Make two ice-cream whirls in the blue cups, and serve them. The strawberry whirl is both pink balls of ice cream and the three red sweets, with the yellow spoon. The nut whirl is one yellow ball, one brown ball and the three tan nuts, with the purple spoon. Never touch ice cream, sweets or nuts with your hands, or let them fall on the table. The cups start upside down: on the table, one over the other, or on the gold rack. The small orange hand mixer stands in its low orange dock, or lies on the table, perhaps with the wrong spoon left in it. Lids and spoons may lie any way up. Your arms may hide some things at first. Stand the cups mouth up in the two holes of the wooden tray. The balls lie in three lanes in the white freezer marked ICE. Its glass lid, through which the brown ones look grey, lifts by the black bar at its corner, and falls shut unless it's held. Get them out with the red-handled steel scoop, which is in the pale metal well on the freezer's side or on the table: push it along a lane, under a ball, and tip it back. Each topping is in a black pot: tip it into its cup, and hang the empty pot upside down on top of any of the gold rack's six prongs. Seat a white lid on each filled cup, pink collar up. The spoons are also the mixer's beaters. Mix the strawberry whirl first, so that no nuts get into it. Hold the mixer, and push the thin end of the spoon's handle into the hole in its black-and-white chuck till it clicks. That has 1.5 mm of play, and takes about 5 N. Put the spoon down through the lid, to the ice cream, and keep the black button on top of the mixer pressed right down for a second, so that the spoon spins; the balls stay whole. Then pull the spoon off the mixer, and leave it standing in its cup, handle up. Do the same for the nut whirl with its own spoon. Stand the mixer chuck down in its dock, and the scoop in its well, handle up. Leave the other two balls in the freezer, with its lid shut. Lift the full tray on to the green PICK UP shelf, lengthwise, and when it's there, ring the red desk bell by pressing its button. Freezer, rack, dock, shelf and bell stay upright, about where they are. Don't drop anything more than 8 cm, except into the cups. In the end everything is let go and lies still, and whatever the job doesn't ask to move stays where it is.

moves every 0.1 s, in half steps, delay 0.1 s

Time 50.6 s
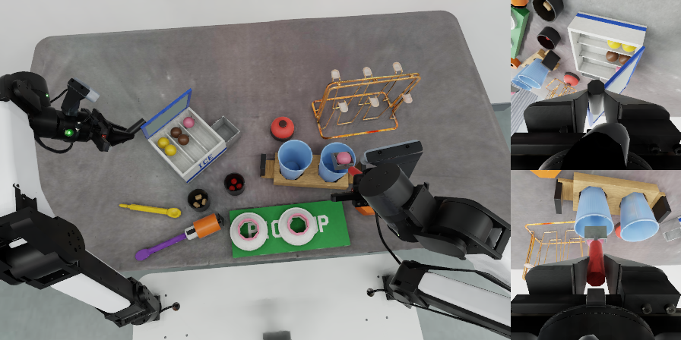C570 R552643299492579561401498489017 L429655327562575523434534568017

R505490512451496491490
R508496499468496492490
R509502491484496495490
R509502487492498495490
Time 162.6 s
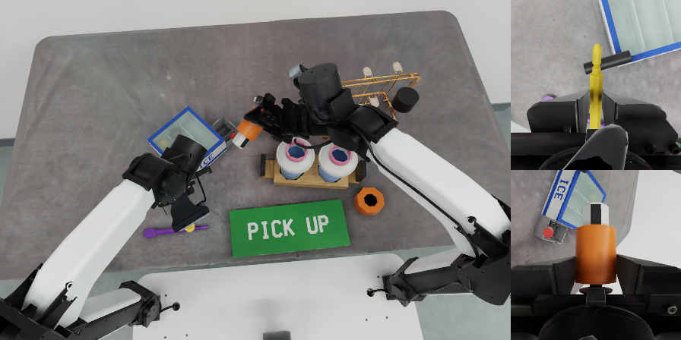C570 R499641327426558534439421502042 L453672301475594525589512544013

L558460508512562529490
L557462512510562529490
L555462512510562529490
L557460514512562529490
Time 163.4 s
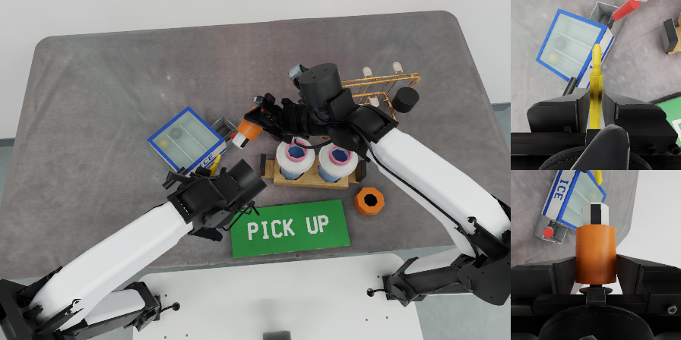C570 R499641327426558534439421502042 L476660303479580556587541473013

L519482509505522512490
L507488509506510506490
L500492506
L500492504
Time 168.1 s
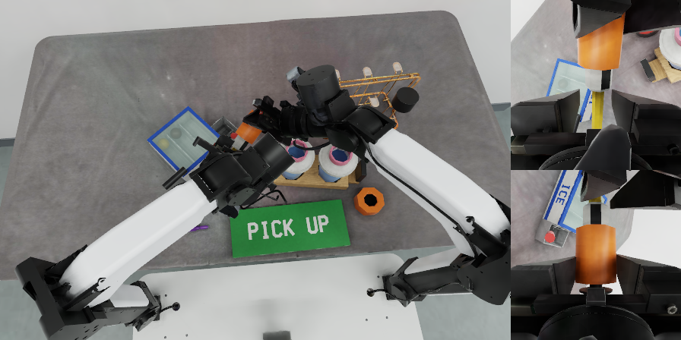C570 R499643326426559532438421503042 L488650314485576563580547463036

R502492506 L489508491494500506500
R500492504 L497488480
R500494502 L506470468
R500496502 L532452468499506488500
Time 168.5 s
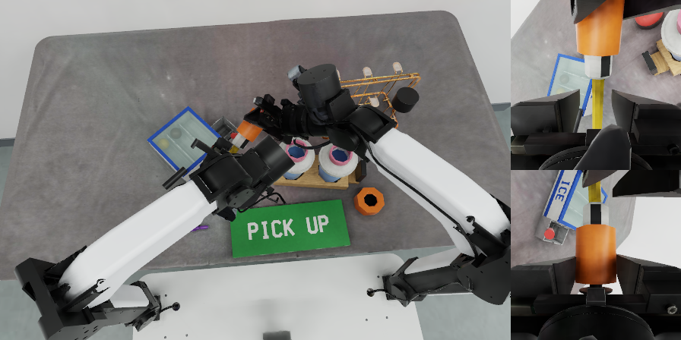C570 R499642327426559533438421502042 L487649311483577562578548461036

L552446475500510476500
R503482510510488497490 L539468485497508482500
R507464520518474493490 L515492493497504492500
R530452524531460488490 L500504496
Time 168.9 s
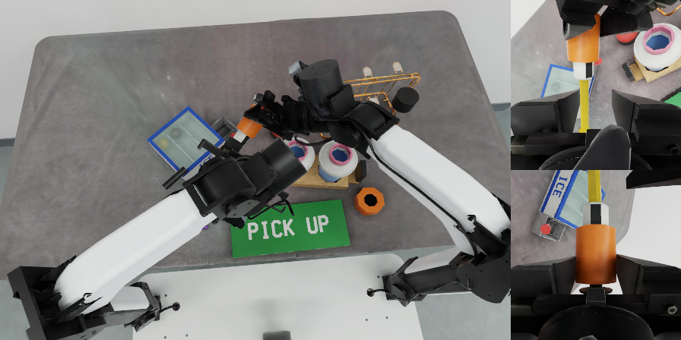C570 R499639329425557534438422496042 L495640307494578563581540457036

R551456519539454485490
R574458507545452481490 L542484503497510478500
R584458498549452481490 L584468508497520456500
R597462482553456482490 L611454513498528442500
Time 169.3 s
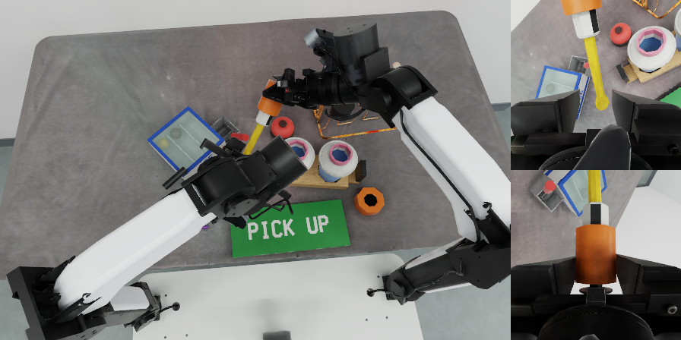C570 R511628335422556530437433461042 L499639307502579562582533454036

R602460473555458482490 L615452514498530440500
R601464459557460482490 L615450514498530440464
R598470450555462482490 L617448514498530438464
R590472442555464482490 L611448513500528440479
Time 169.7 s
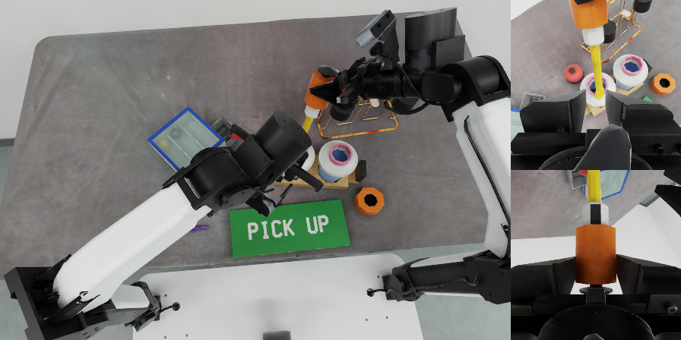C570 R531618333422553534442462428042 L519630309541572556580501439012

R580476437555466482490 L607448511500526442500
R558484444543470487490 L584458510499522454500
R539488453533476490490 L564468506498516464500
R514498469514484495490 L536480504499508480500
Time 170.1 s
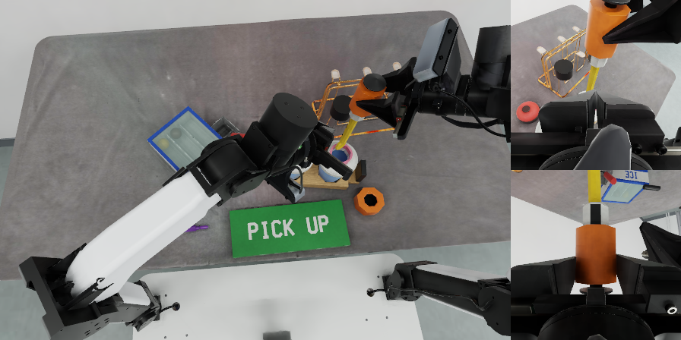C570 R547611324423550540453497412042 L536622311569554547566478428000

R499504482502490500490 L518490501501504490500
R493506487496492504490 L506494500
R493504489496494506490 L506494500
R493504489494496506490 L504494500
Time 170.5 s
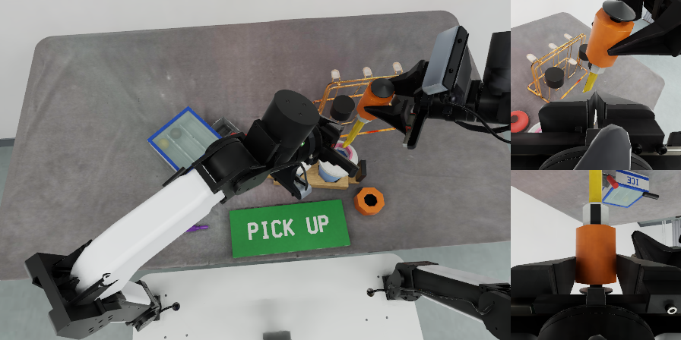C570 R548610322423550540456504410042 L539621311573551546564475427000

R493504489494496506490 L504494500
R495502492496496504490 L504496500
R496502494
hold
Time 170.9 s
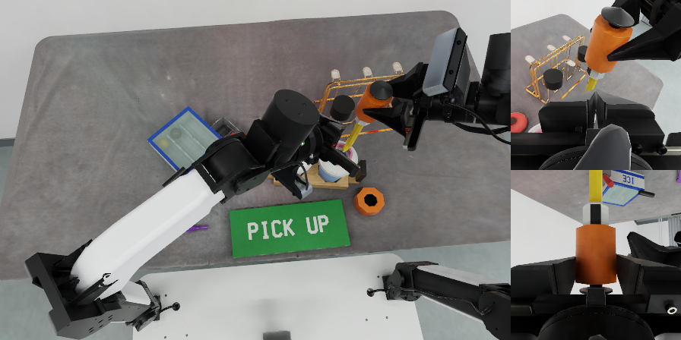C570 R548611321421549537458501409042 L539621311574550546563474427000

hold
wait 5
R500518502
R500538502
R502552506500502498490
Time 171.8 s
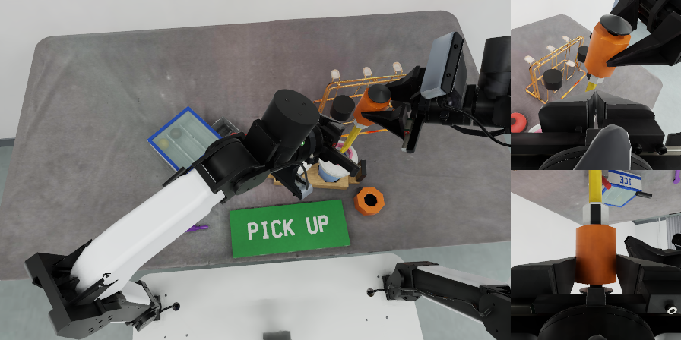C570 R547614320421549536459500409042 L539620311574550546563474427000

R501556508
R501558510
R501560510502502498490
R501550510 L517502513
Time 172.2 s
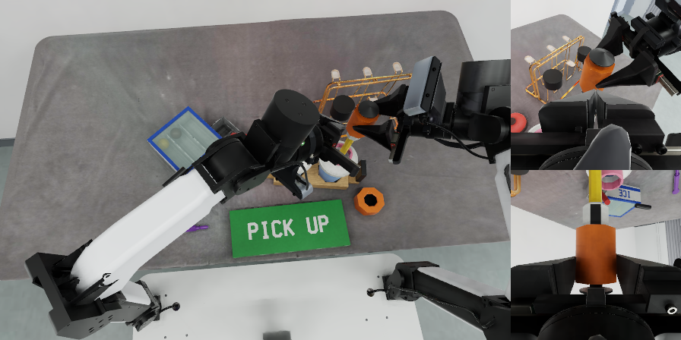C570 R547626321421550535459498409042 L539620311574550546563474427000

R501540508 L534502524
R501530508 L548508533
R501526508 L548508533
R504516506 L531506522
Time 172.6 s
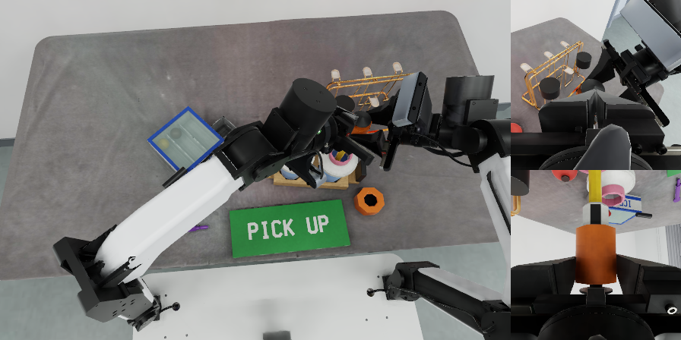C570 R547634321421550535459498409042 L546621317574549546563474426000

R504506506 L521514515
R502498506 L521516513
R504498504 L517516511
R504498504 L508518505
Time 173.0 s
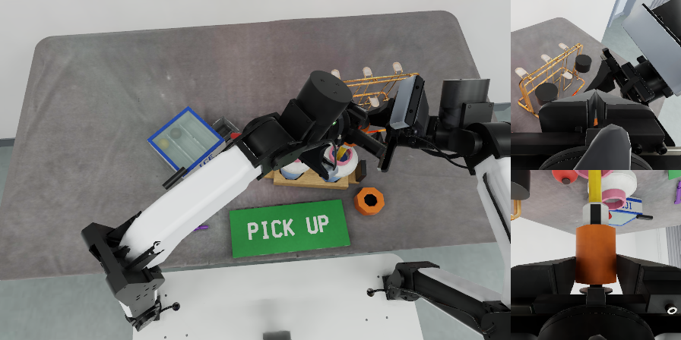C570 R547636321421550535459498409042 L551623320574550545563474427000

R504500504 L502516502
R502500504 L500520502
L498510500
R500496502 L496514500
